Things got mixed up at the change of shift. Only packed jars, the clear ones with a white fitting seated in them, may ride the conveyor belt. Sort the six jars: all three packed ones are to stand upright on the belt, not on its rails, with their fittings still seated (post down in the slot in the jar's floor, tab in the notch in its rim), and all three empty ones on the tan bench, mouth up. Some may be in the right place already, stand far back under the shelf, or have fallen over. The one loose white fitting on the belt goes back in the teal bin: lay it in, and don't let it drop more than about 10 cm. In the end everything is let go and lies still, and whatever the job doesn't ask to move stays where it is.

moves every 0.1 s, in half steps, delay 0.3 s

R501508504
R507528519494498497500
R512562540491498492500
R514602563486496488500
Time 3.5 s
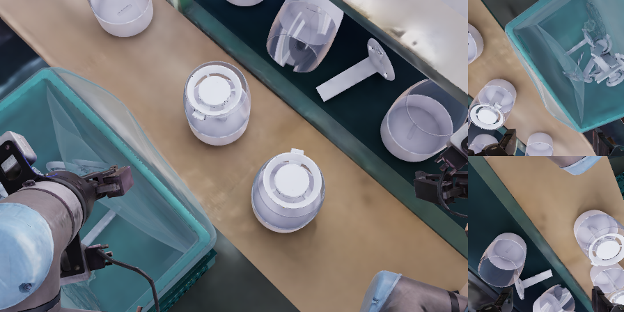C573 R577668293489589543402499478088 L443665290490588546402500479087

R509644581483496481500
R496684586480494476500
R481714580480494470500
R465734563483492467500
R453740541487492466500
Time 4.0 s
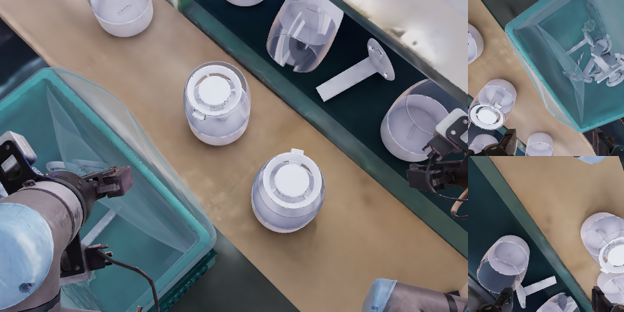C573 R579682301494592538403503477088 L443665290490588546402500479087

R447732516492492464500
R448708496495492467500
R457674481499492471500
R469628479502494478500
R481582481502496486500
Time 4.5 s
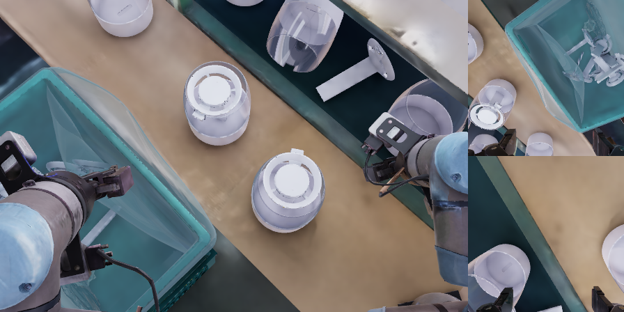C573 R574713309507595531405516473088 L443665290490588546402500479087

R490548488501498492500
R495524493
R497512495
R498506498
R498504498
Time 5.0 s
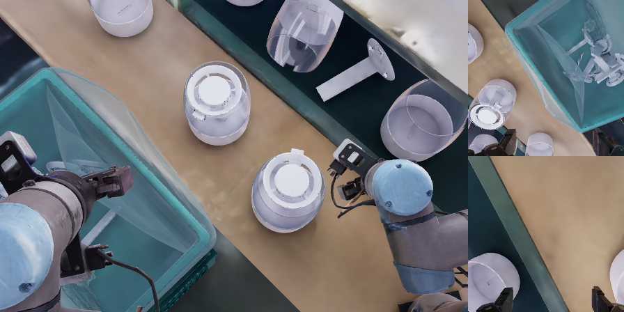C573 R570731307516594531408526470088 L443665290490588546402500479087

hold
hold
hold
hold
hold
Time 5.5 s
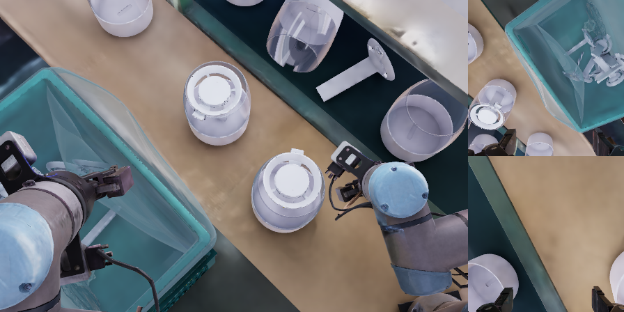C573 R570732306517594531408526470088 L443665290490588546402500479087

R502496511502504500500
R512490536510514500500
R524482575520530499500
R539470620535548500500
R558462657549566500500
R573454686562582502500
R589450701572592506500
R599448702580598509500
R607452692583598513500
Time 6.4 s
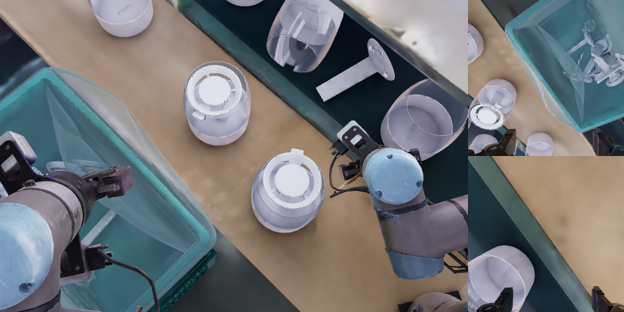C573 R574729319524589539405529491088 L443665290490588546402500479087

R608456670583594515500
R601464642579584515500
R587472611569572513500
R566480580553554511500
R545488550535534508500
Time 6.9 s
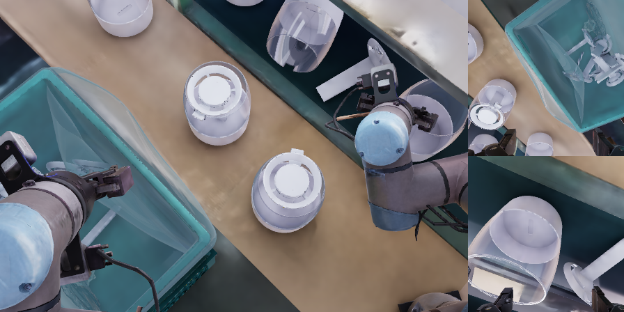C573 R588723348544571555413517547088 L443665290490588546402500479087

R526492529521520506500
R514496514510510502500
R507496507506504501500
R505498505
R504498503
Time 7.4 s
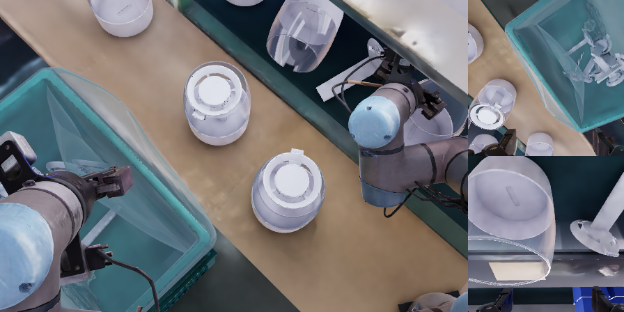C573 R597720359555559558428498570088 L443665290490588546402500479087

hold
hold
hold
hold
hold
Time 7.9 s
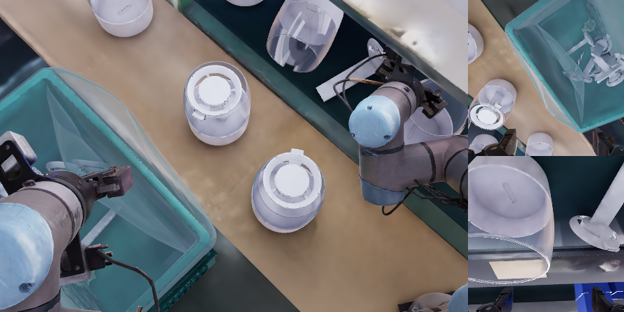C573 R598719360556558559429496571088 L443665290490588546402500479087

R500512498498500500460
R500524498498500500460
R502536498498500500460
R502542498
R504546499500500500460
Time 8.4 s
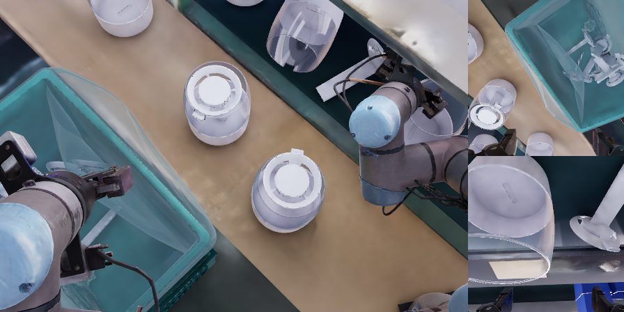C573 R598720360556559559429497571088 L443665290490588546402500479087

R504542499500500500473
R502538498500500500487
R502532500500500500489
R500524500500500500460
R500516500500500500463
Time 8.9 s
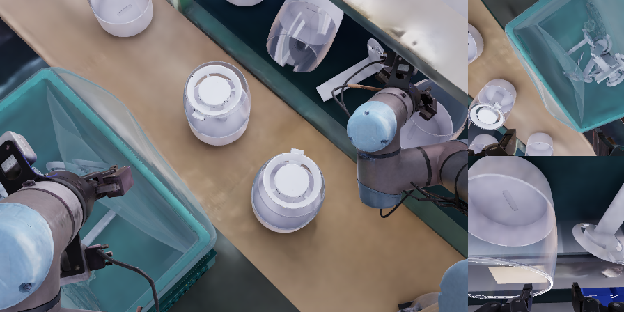C573 R598726360556559559429497571045 L443665290490588546402500479087

R500508500502500500464
R500504500502500500464
R500500500500500500474
R500500500500502500488
R500494500500502500491
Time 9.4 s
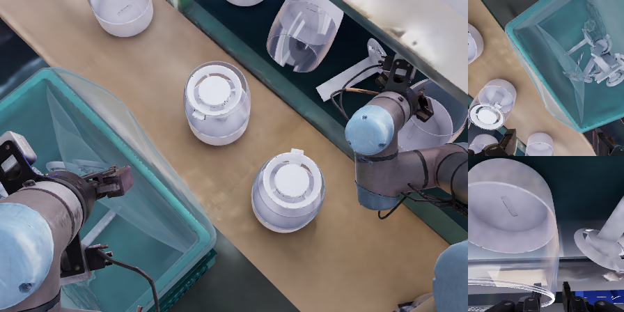C573 R599729360556559559429497570020 L443665290490588546402500479087

R500488500500502500491
R500476500500500500491
R500466500
R493458495
R487456490
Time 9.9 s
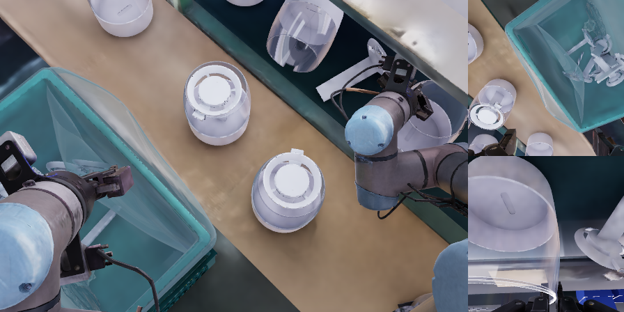C573 R599729360556559558430497571010 L443665290490588546402500479087

R482456485
R483462483
R486472488
R491480492
R494486497
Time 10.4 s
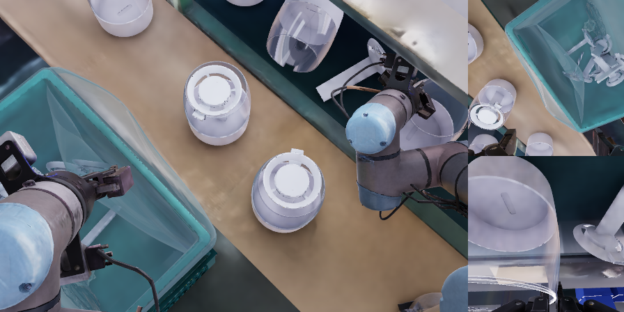C573 R598724359556559558429497571010 L443665290490588546402500479087

R496490499
R498492500
R498494502
R500496502
R500498502
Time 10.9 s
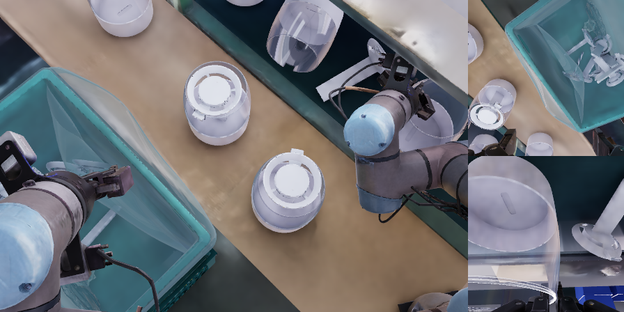C573 R596722357556559558429497571010 L443665290490588546402500479087

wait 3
R489500490
R461498465498496502491
R423496425497490504491
R384496376495484503491
R358496325495478503491
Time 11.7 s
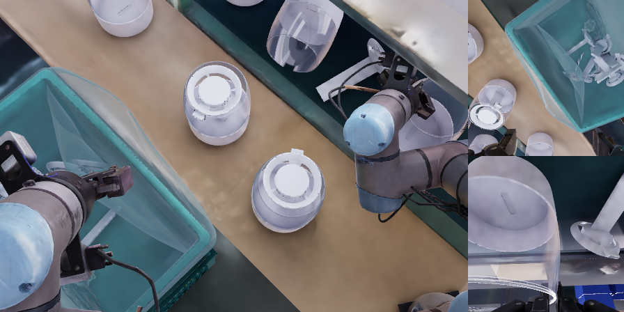C573 R596721357556558559429496571010 L443665290490588546402500479087

R347498281495472503491
R384500317496476501491
R397504297498474502491
R418510282498472500491
R435516266500468498491
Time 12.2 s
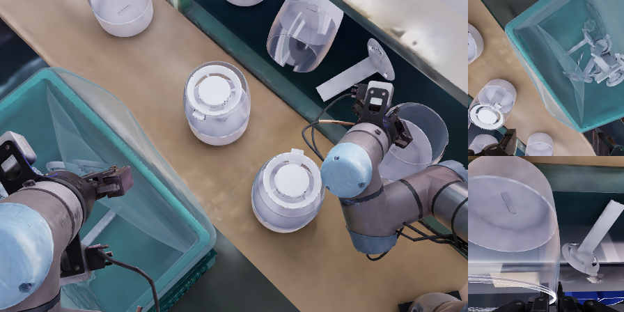C573 R578720338549560562424496564010 L443665290490588546402500479087

R455520264503468496491
R478524284505468497491
R497524321505472497491
R507520369505478497491
R510514416502486498491
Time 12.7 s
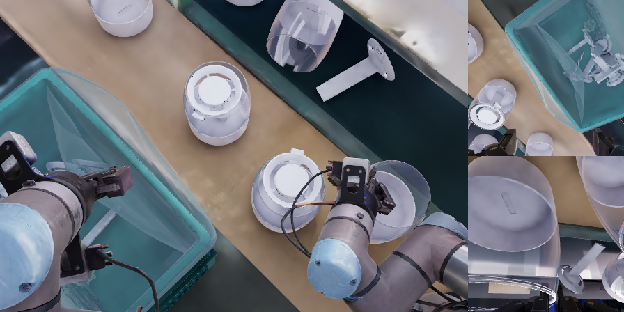C573 R565721305540561569415496552010 L443665290490588546402500479087

R508510453502492498491
R506506475
R504504488
R503504494
R503504496
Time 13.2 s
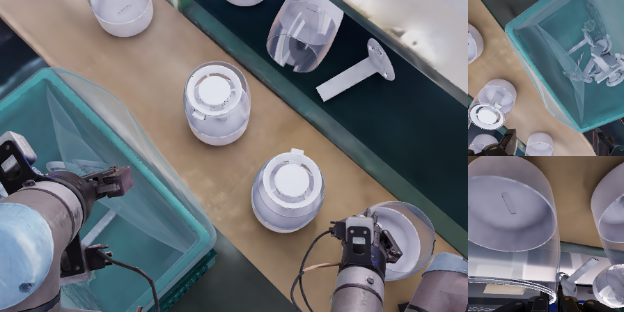C573 R565723287533559574410496543010 L443665290490588546402500479087

R502504498
hold
hold
hold
hold
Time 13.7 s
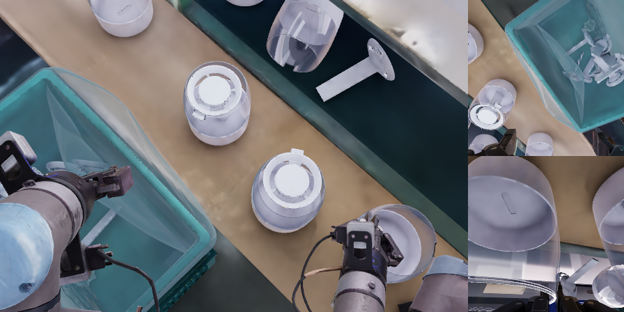C573 R565724285532558574409496542010 L443665290490588546402500479087

hold
R503508507
R506518511
R506520511
R505520509
R503518505
R502514502500500500527
R502510500500500500527
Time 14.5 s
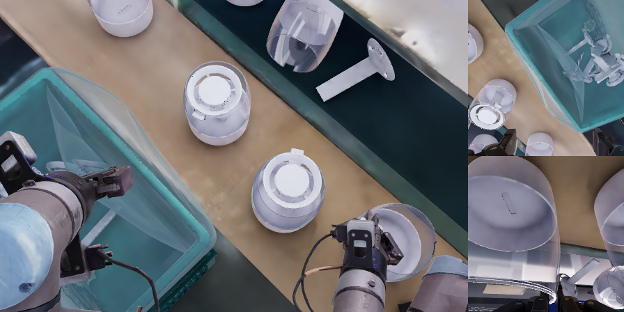C573 R566725286533558574409496542010 L443665290490588546402500479087

R500506500500500500527
R500502500500500500527
R500496500500500500520
R500490500500500500506
R500478500
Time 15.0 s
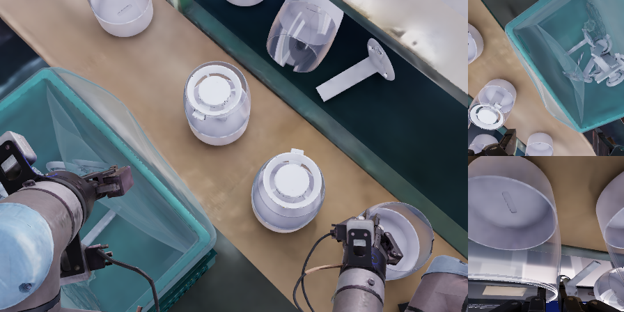C573 R566727287533558574409496542023 L443665290490588546402500479087

R500468500
R500458500
R500454500
R500450500
R500448500
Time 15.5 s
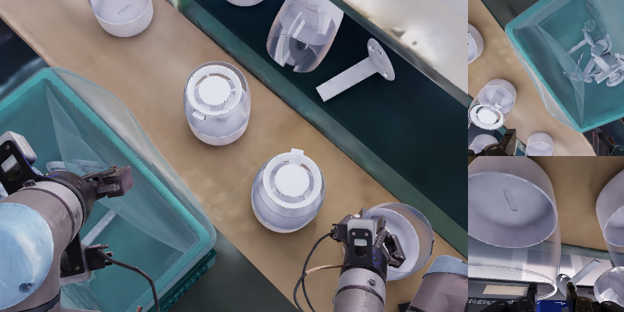C573 R567726287533558574409497542036 L443665290490588546402500479087

R498458500
R498468500
R498480500
R498488500
R500494500
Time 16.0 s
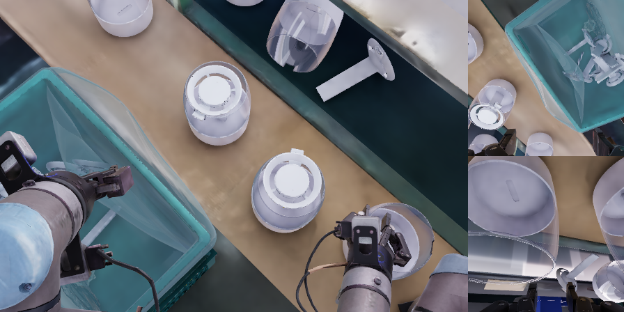C573 R567719287533558574409497542036 L443665290490588546402500479087

R500496500
hold
hold
hold
hold
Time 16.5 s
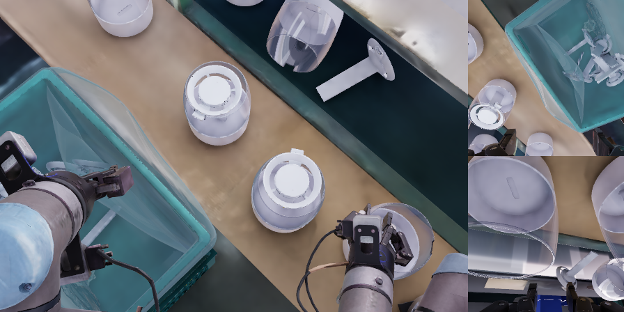C573 R567717287533558574410497542036 L443665290490588546402500479087

hold
R495498505
R484492524497500495500
R465482551493500491500
R443474586488502484500
R425472626485502479500
R408478667482504473500
R402492707479504470500
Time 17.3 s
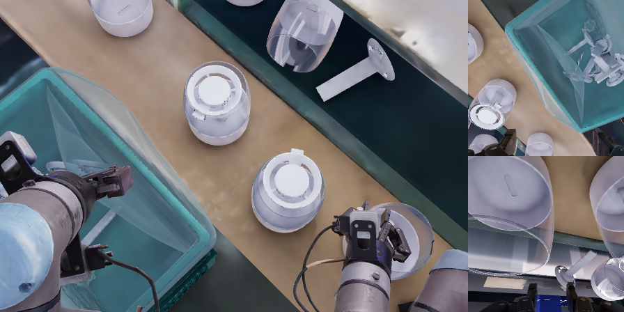C573 R565716289533559574409498542036 L443665290490588546402500479087

R402516741475504468500
R426522697480504474500
R437546715478504474500
R449570729476504476500
R461598753474504473500
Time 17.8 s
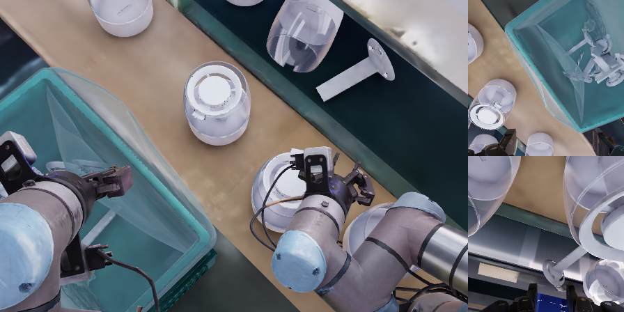C573 R551713314543560567411515543036 L443665290490588546402500479087

R475586703479502480500
R489602705477502480500
R503614695477502482500
R512622688479502482500
R519618667480502485500
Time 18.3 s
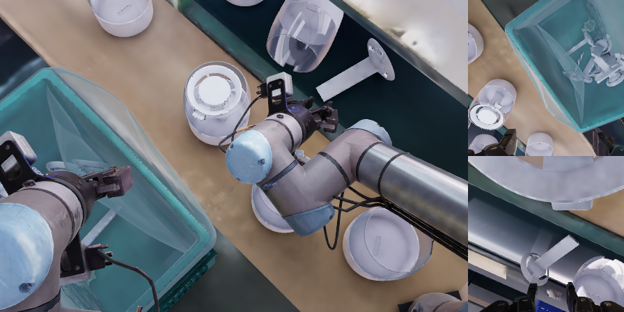C573 R544722348552562559415531542036 L443665290490588546402500479087

R520596629484502489500
R517568584489502492500
R510542548495502495500
R506522525
R502512511
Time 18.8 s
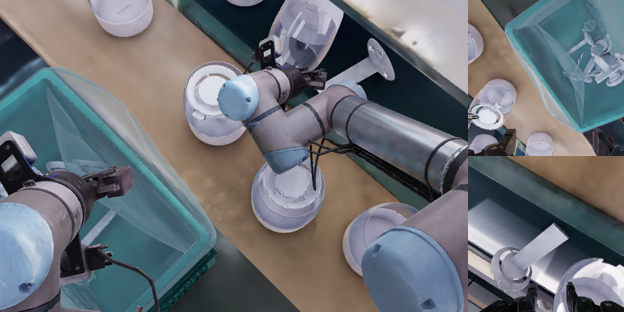C573 R545738374558563552418543539036 L443665290490588546402500479087

R501506504
R502504502
hold
hold
hold
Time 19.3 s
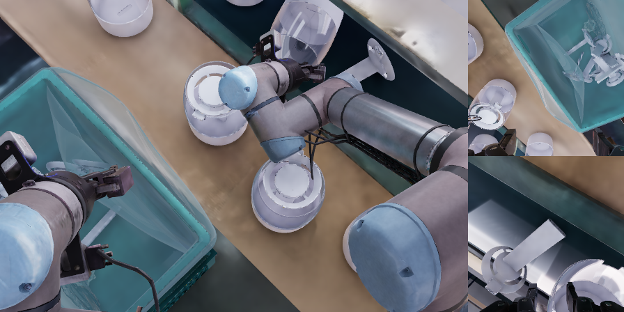C573 R546742378559563550419545539036 L443665290490588546402500479087

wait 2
R505502509
R511504520
R516506529
R517506535
R516508537
R517508535
R515506533
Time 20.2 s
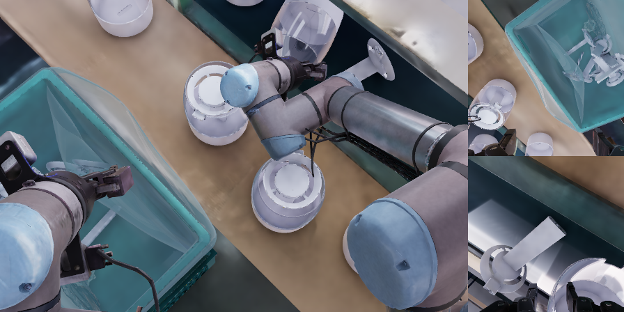C573 R547743380559563550419545539036 L443665290490588546402500479087

R514506529
R512504526
R509502520498498502464
R506502513498498502464
R503500509498500502464
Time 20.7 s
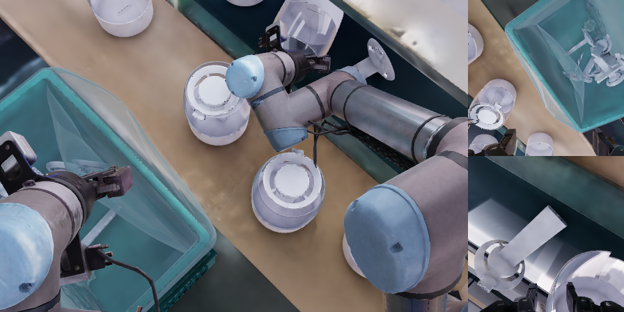C573 R550744386559563550419545539036 L443665290490588546402500479087

R501500504
R500500502500500500474
R500500500500500500488
R500494500500500500493
R500488500500500500493
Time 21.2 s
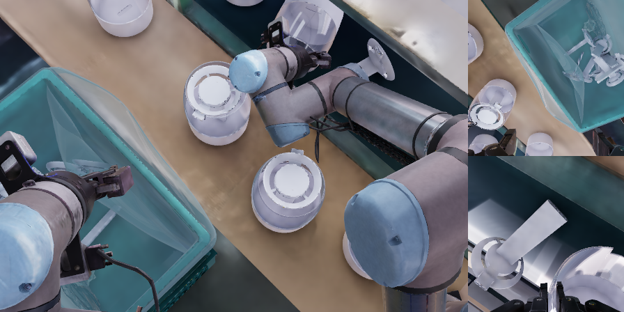C573 R551744387559564550419544538010 L443665290490588546402500479087

R496478497500500500493
R495466495
R493456493
R491456492
R493466495
R494476497
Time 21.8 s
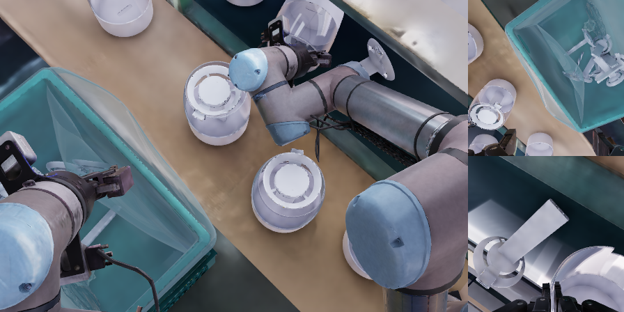C573 R551742387559564550419545538007 L443665290490588546402500479087

R496484497
R496488497
R498490500
R498492500
R500496500
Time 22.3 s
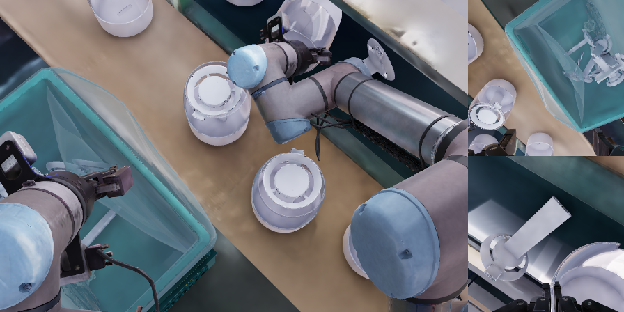C573 R550739386559564550419545538006 L443665290490588546402500479087

hold
hold
hold
hold
hold
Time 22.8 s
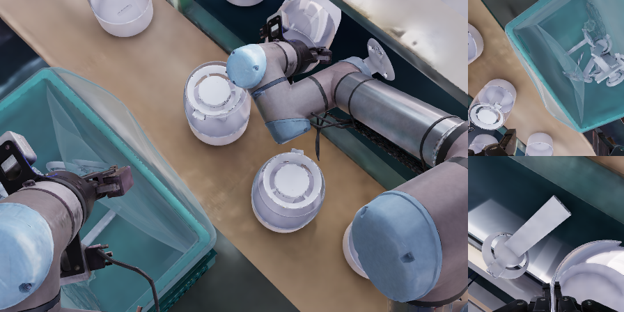C573 R549737386559564550419544538006 L443665290490588546402500479087

R498494498506502501494
R493470493519508507494
R488436486538518516494
R481396477558526528494
R477364466577534539494
R477346456586538546494
R480344448589538551494
R484358449581534548494
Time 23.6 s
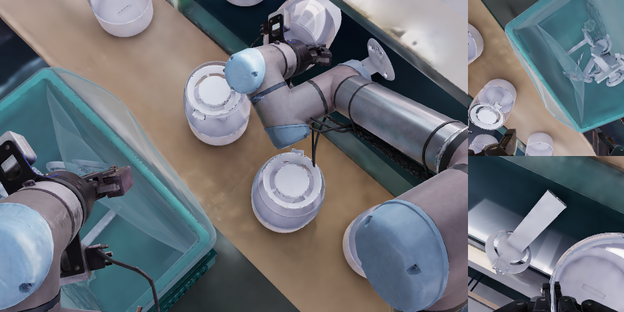C573 R548731385558560555419534549006 L443665290490588546402500479087

R489388456565526539494
R495424469542518527495
R497456481526510516495
R500476490513506508495
R499488496505504505495
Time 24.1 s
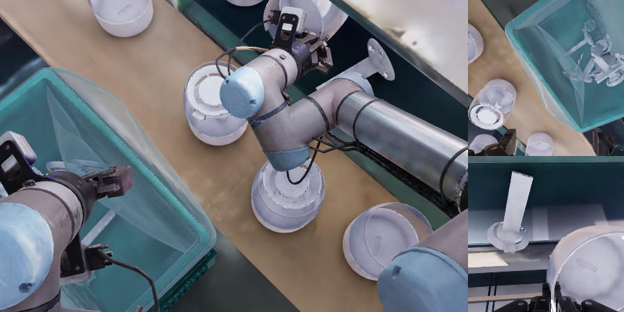C573 R545710378557547567427490568006 L443665290490588546402500479087

R500494498
hold
hold
hold
hold
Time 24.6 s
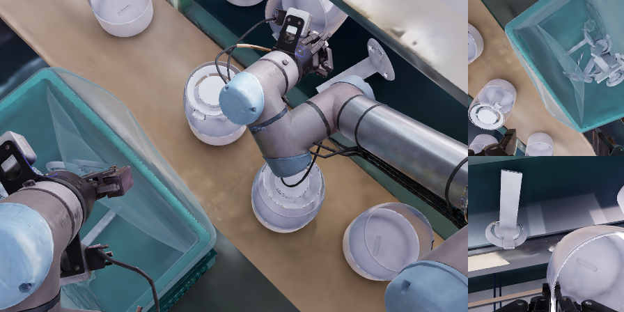C573 R545706377557545569431481570006 L443665290490588546402500479087

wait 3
R493504503
R477510515496496501495
R452518531487492504495
R421532548479486507495
R390542563470482509495
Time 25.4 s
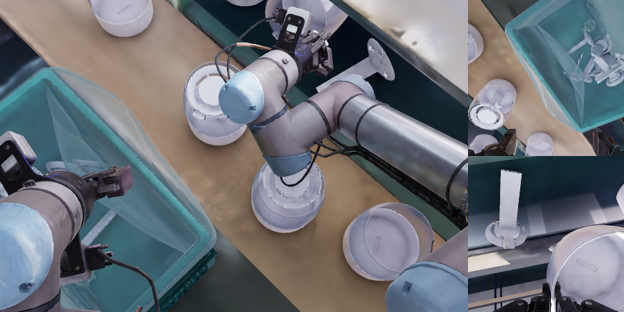C573 R545705377557545569431481570006 L443665290490588546402500479087

R361552573462478512495
R336560577453474515495
R316566571447472516495
R302570559440470519495
R295570542436470520495
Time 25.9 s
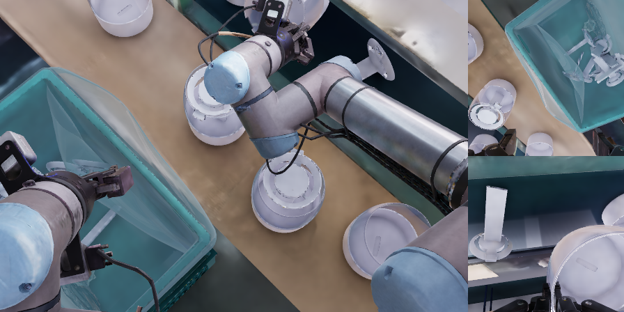C573 R532709384550555567427486567006 L443665290490588546402500479087

R292568521431472523495
R295562499431472523495
R301556476429476525495
R313546455431478525495
R328538438433480524495
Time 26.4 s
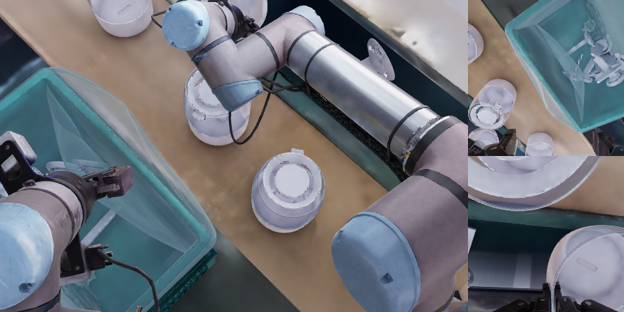C573 R503719393534578553418497557006 L443665290490588546402500479087

R344528424436484522495
R364520417440486521495
R382512416446490518495
R404508420453492517495
R424504431462494512495
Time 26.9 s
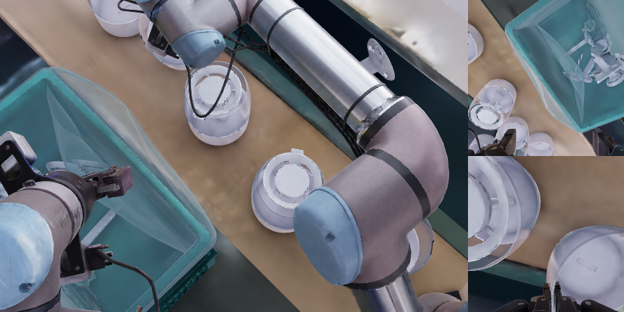C573 R475725387518595525412504547006 L443665290490588546402500479087

R446504447472496510495
R465504464483498505495
R481504479489498502495
R490506488
R495506495
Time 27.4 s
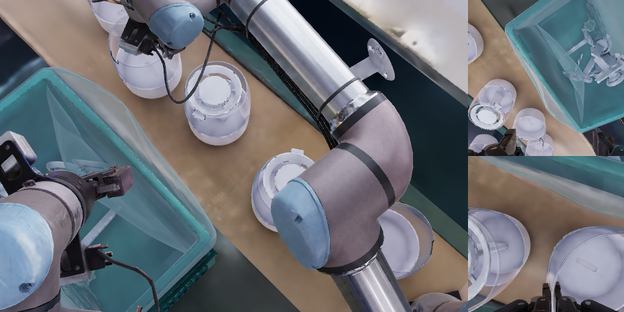C573 R461726376510600503409507542006 L443665290490588546402500479087

R498506498
R498506498
R500506498
R500504498
hold
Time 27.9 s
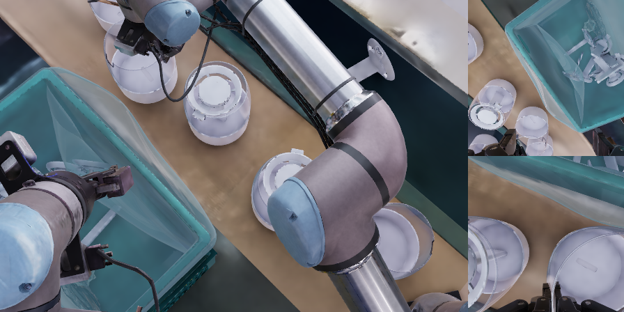C573 R460726375509600500409508541006 L443665290490588546402500479087

hold
hold
hold
hold
hold
hold
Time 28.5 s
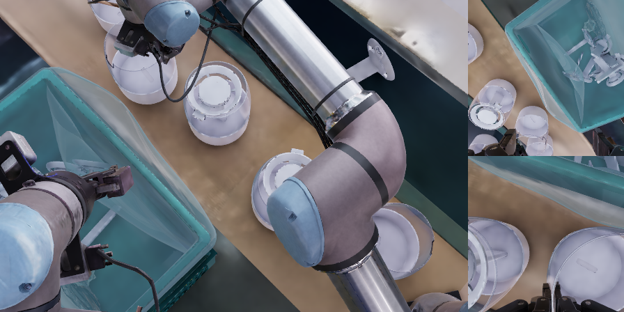C573 R460726374509600499409508541006 L443665290490588546402500479087

hold
R500508500
R498520498
R498532498
R499532496
R498528498
R500524498
R500514498500500502531
